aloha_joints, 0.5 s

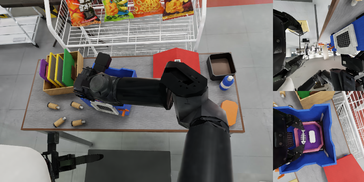R joints -70 -15 99 -87 -149 -10 -76, 432 22 44, 15 -7 -99, -35 -94 1, 71. L joints 26 3 8 -114 23 80 -68, 182 23 77, 18 -98 -13, -8 -15 99, 93. Camera 135 -192 839, 37 11 -92, 0 -99 -12
[0.451, 0.053, 0.132, -1.987, 0.395, 1.388, -1.195, 1.00, -1.222, -0.266, 1.725, -1.520, -2.603, -0.174, -1.326, 0.76]

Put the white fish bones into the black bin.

[0.451, 0.053, 0.132, -1.987, 0.395, 1.388, -1.195, 1.00, -1.383, -0.359, 1.661, -1.736, -2.725, -0.220, -1.463, 0.33]
